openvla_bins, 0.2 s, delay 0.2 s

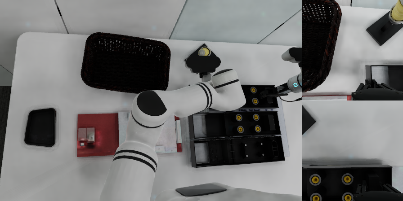R 449 -18 905, -22 24 95, 97 0 23, 23. L 144 -13 851, -9 6 99, 100 -3 9, 5. Camera 858, 14 -22 -97

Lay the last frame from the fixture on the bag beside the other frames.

128 129 132 128 128 128 49 128 129 132 128 128 128 0
